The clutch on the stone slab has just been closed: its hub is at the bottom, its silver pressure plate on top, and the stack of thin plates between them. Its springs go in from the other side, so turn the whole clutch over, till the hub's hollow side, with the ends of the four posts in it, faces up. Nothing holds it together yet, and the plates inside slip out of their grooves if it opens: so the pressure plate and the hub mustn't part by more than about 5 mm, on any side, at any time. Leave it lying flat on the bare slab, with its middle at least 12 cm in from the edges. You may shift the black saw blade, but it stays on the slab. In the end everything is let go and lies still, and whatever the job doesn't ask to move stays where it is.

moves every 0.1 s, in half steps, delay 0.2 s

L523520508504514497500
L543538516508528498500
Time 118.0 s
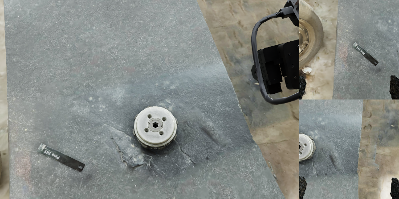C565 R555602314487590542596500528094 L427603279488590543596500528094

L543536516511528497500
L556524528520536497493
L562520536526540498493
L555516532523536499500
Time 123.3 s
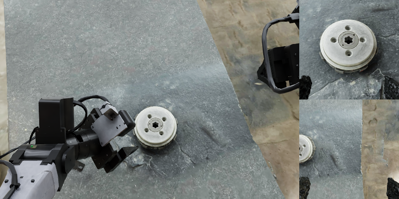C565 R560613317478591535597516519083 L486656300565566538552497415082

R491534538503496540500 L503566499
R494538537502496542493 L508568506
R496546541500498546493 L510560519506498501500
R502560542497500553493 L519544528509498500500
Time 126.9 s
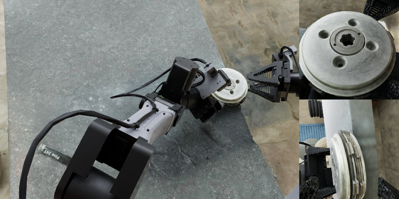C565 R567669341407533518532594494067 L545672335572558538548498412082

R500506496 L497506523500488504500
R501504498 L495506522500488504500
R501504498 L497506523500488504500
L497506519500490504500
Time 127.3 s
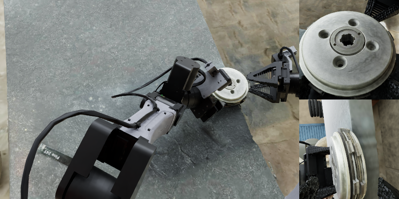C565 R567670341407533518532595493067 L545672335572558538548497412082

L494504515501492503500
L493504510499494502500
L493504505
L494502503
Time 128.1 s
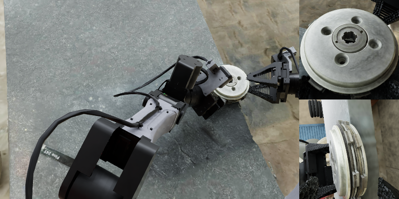C565 R567670341407533518532595492067 L545673337570559540552497414082

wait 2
L504502502
L507502504
L509502505
L510502503
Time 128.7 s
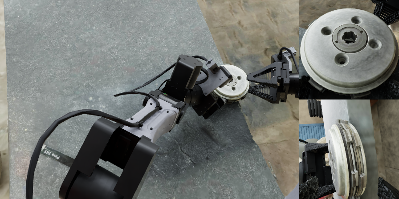C565 R567670341407533517532594493067 L545673338570559541552498415082

L506502501
L505502498
L505500496
L505502496
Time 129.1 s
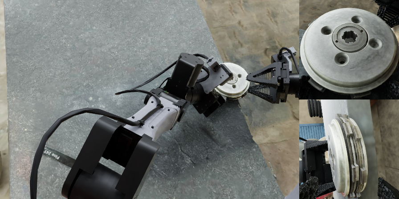C565 R567670341407533517532594493067 L546673339569559541552498415082

L505502496
L505500496
L505500496
L505502496
L505500496
L505502496
L502500496
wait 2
R488500505 L483490486
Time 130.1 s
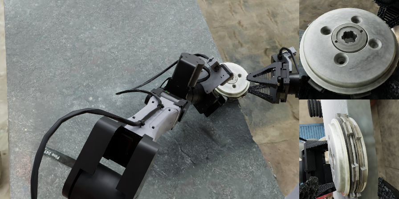C565 R567670341407533517532594493067 L546673339569560541553498415082

R479502509 L463478476
R473502513 L443460463
R470498518 L426442451
R476492519 L433438464
R488478518506504501484 L431420472
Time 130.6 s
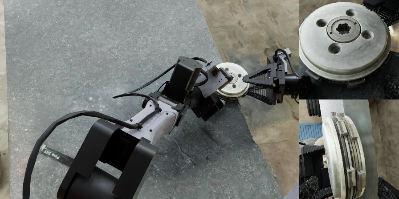C565 R564673341407534515533594490067 L542673334568562540553497415082

R495466518508504502484 L435406472507502495500
R499458518508504502492 L439402465508504493500
R499450515507504504483 L438398460507500495500
R499444515507504504483 L433406455506494497500
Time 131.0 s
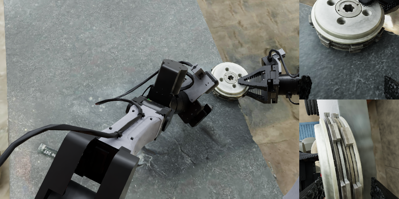C565 R562674341407535515533594490052 L532667329565564541556496417082

R498446512506502501490 L434420453503492499500
R495448509504500502482 L428428452499486502500
R495442509504500502482 L421434453496478503500
R495438509504500502483 L418444454495474504500
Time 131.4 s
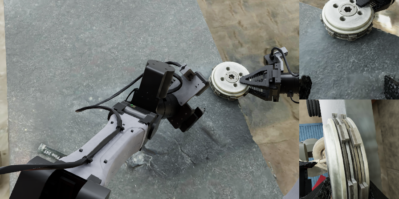C565 R563672342407534516533594491037 L525657323564564542558496419082

R495438509504500500465 L415444455494470506500
R495440509504500500465 L414446454494468508500
R495444509504500500466 L414450454492468507500
R488428509505504498467 L411452450492466507500
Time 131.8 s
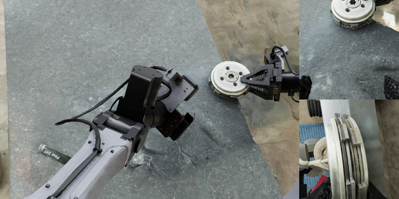C565 R563670342407533516532594490034 L515651315556569546567495426082

R479410509505506498468 L409456446492464507500
R473400508506508497490 L413462446491466509500
R463396510510510494471 L411462446489466508500
R458394511511514497472 L409464445489466508500
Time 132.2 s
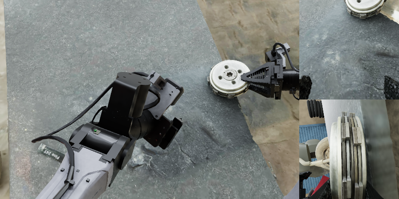C565 R561664341408536516534593489030 L506644308547573550577494437082

R457388516513516500472 L410468443489468508500
R451386519522516501472 L411468438488466509500
R444390520530518500490 L410470436488466509500
R440400518531516501490 L415472438488468509500
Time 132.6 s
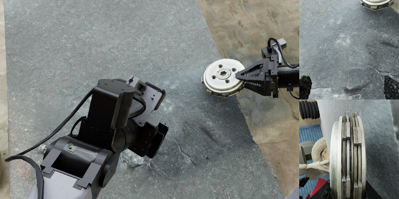C565 R554657338411543518541590486030 L495638302537577553586494449082

R432410520539514498490 L411468438488466509500
R429418527549512497490 L411464438490466510500
R430424528553510494490 L415458443491466509500
R427422534558508493490 L417448444495466509500
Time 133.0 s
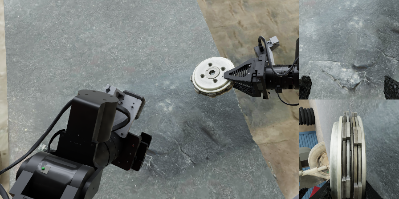C565 R544653334416548525547587487030 L485636293525583550592495462082

R425416542564506491490 L415444443495466509500
R430410542566504492490 L419452443495468509500
R424406541570504492490 L440464456497476505500
R424402543573504491490 L461476470500486504500
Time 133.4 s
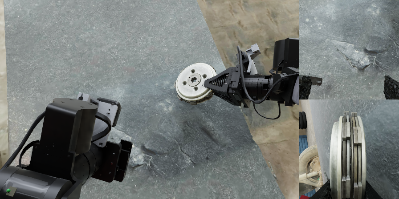C565 R532655330422554531555583493030 L475630287514586549597498476082

R429402544573504491490 L476482481504492502500
R450396550567502497490 L481480490506494501500
R461392556565504501490 L483478493509494500500
R463390557564504503490 L482476495509494500500
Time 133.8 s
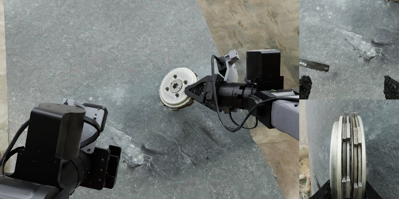C565 R521657327427558536563577502030 L472630283511588546598498480082

R460388553564502503490 L487478495509494500500
R454386548563498505490 L492486498506496501500
R460382549562498508490 L496494500
R465382552561500510490
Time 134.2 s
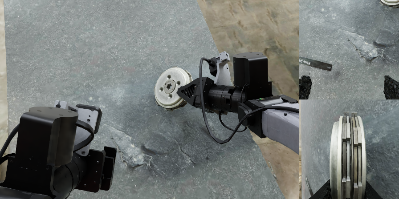C565 R518657327431560540568573506030 L470627283509586549598499483082

R465380552561500510490
R464378551561500513490
R462376550561500513490
R467374553558500515490
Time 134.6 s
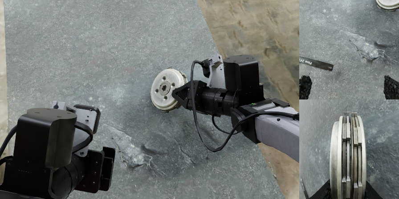C565 R515658327434562543571570509030 L470627283509586550599500483082

R472372556557500517490
R476372557556498519490
R477372556556498519490
R477372556556498519490
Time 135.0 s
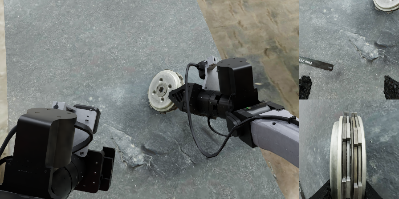C565 R514659326435562544572568510030 L470627283509586550599500483082

R476372553554498518490
R477378551551498518490
R479396548546498516490
R482418542538498514490
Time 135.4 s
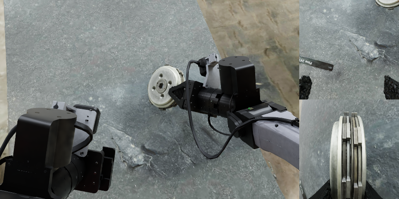C565 R513653328434557548571569515030 L470627283509586550599500483082

R485438537530498512490
R487446532525498509490
R488452527521498507490
R491464520517498507490
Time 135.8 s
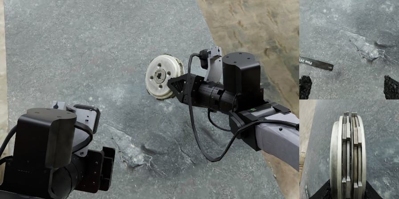C565 R512647331432551553569569521030 L470627283509586550599500483082

R493476512512498504490
R495490504505498503490
hold
hold
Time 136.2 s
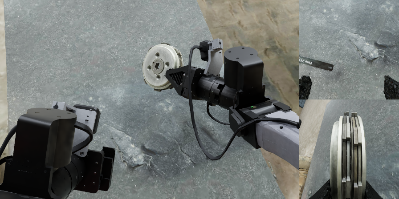C565 R511643334431545556567569527030 L470627283509586550599500483082

hold
R502504501
R502504501
R502504501
R502504501
R502504501
R502504501
R502504501
R500504500533480472490
R500504500565462446490
R500504500594444423490
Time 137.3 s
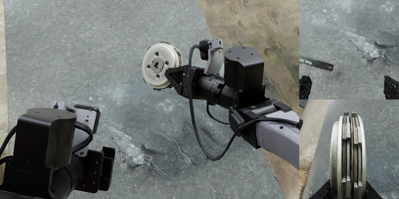C565 R511642334430544556567568530030 L470627283509586550599500483082

R502504501609436411490
R502504501616432406490
R502504501618430402490
R502504501621428402490
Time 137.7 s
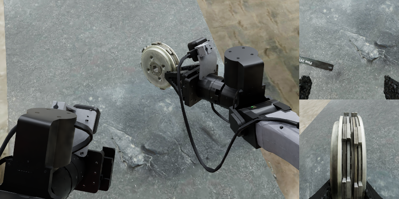C565 R511642334430544556569519570030 L470627283509586550599500483082

R500504500621428402490
R501506498622428400490
R501506498622428400490
R501506498621428402490
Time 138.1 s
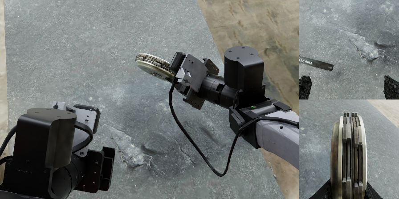C565 R510642333430544557533449580030 L470627283509586550599500483082

R501506498621428402490
R501536498587448426490
R501568498554468454490
R502570496525484475490
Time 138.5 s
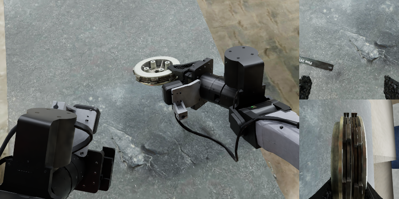C565 R510641334430543557478411540030 L470627283509586550599500483082

R505598487506492485490
R508608481498496490490
R507588483498498495490
R507580479496500495490
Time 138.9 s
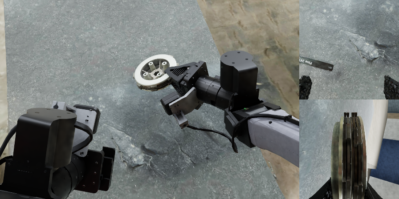C565 R510650336430542558468409527030 L470627283509586550599500483082

R508564481
R506554485
R506560480
R509554475493500496504
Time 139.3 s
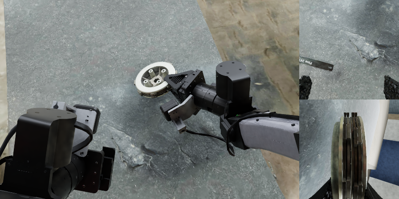C565 R510657336430541558468409526029 L470627283509586550599500483082

R509546475491500495500
R510540473491500495500
R510538473490500497500
R510540473488500496500
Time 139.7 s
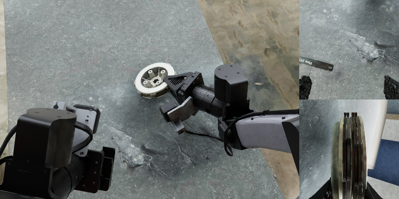C565 R509659336429540558468408524030 L470627283509586550599500483082

R510546473486500492514
R507548474482500491506
R506542480483502489509
R506546480480502487500
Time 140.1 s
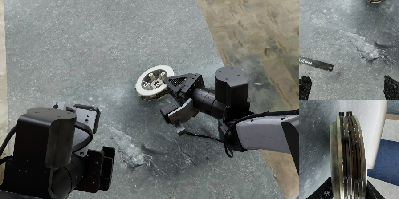C565 R510659335429540558468408524039 L470627283509586550599500483082

R508548481479502484510
R509550484475504482507
R509550487474504481511
R508546489474504481508
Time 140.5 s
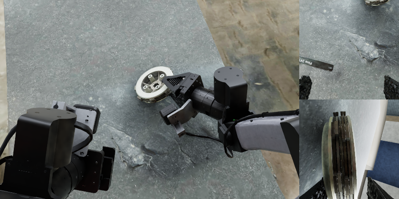C565 R509661335429542557466409524048 L470627283509586550599500483082

R511546488475506480511
R513550484475506480507
R524548477476506481500
R532542470479506484500
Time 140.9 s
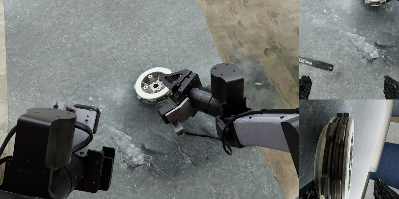C565 R508662335431546555462411527062 L470627283509586550599500483082

R543538462480506487500
R551534452482506488500
R564530439479506489500
R569526430479504489500
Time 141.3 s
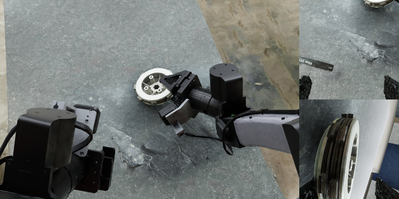C565 R511662334432548556461412527062 L470627283509586550599500483082

R563490429478502490500
R555462432475500491500
R549456426467500489500
R545460424461500488500
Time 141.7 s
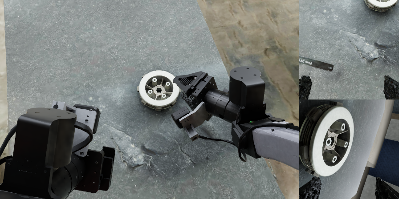C565 R519651331433543561461410521062 L470627283509586550599500483082

R535502435457500488500
R525546441454500489500
R518584446449502489500
R517586452453502491500
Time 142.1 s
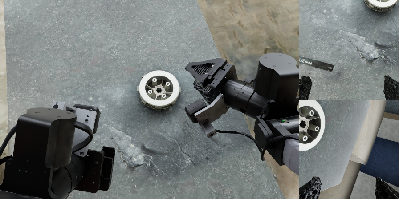C565 R522635328432541561461410517062 L470627283509586550599500483082

R516576458459504492500
R515570463464504492500
R514564465465504493500
R514560466468502492500
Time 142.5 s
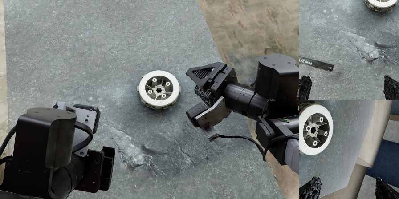C565 R523638326433546558460411523062 L470627283509586550599500483082

R512554470472502494500
R507544474476502494500
R504534480482502495500
R504524484488502496500
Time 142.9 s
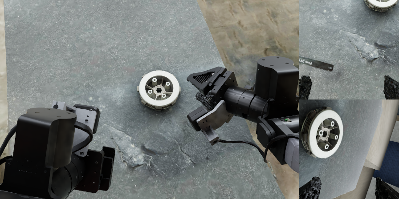C565 R524642323434552554458414530062 L470627283509586550599500483082

R503516490492502498500
R501510494
R499504497
hold
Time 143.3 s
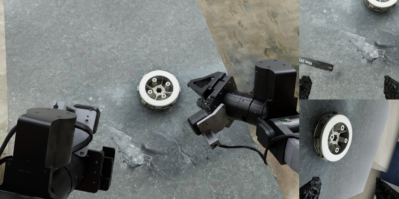C565 R524645322435555552457417535062 L470627283509586550599500483082

hold
hold
hold
hold
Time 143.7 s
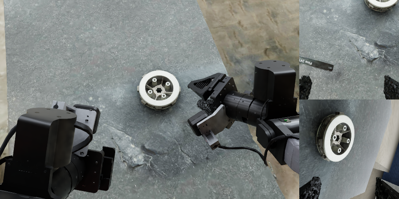C565 R525646321436556552457417536062 L470627283509586550599500483082

hold
hold
hold
hold
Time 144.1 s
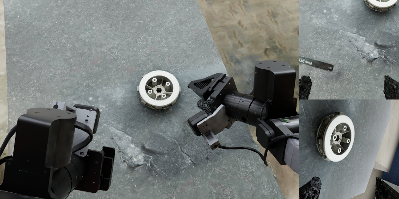C565 R525646321436556552457417536062 L470627283509586550599500483082

hold
hold
hold
hold
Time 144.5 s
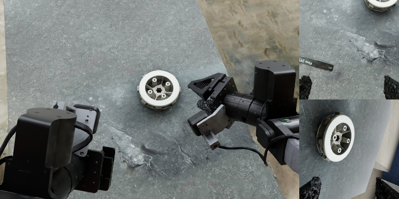C565 R525646321436556552457417536062 L470627283509586550599500483082

hold
hold
hold
hold
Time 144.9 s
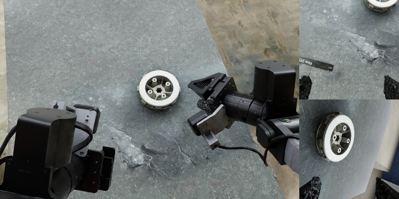C565 R525646321436556552458417536062 L470627283509586550599500483082

done
